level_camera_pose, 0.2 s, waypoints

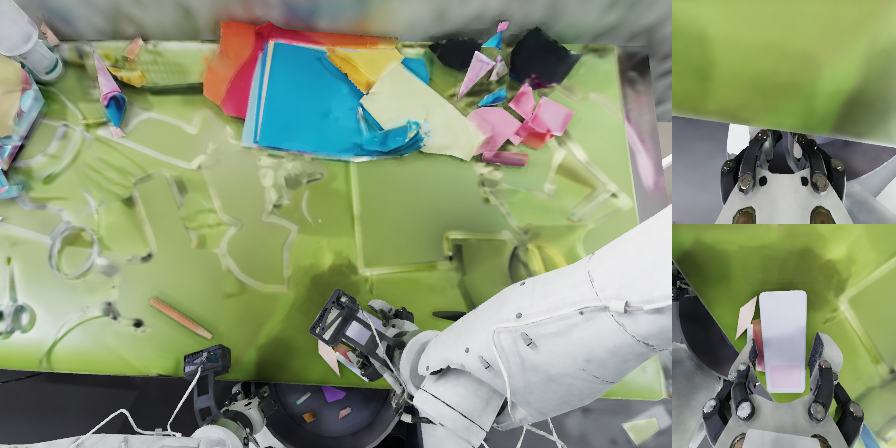R 15 724 40, -42 87 27, 54 0 84, 73. L -164 819 -50, 13 91 40, 92 -26 28, 8. Camera 752, -4 96 29, 100 4 0
R504681260458587527554500584073 L459705238513591540592474528008

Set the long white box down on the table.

R504681260457587526552500585060 L459705238513591540592474528000
